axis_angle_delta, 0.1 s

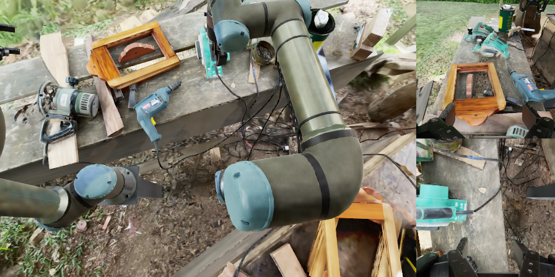R 427 -112 284, 0 0 -100, -98 -19 0, 63. L 441 537 360, 29 -73 -62, -93 -37 0, 88. Camera -73 -66 1007, 26 -1 -96, -2 -100 1

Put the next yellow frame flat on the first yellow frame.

right position: -2.3 -7.5 0.8; rotation: -0.08 0.01 -1.00 5.8; gripper: 6.3
left position: 0.0 0.0 0.0; gripper: 8.8
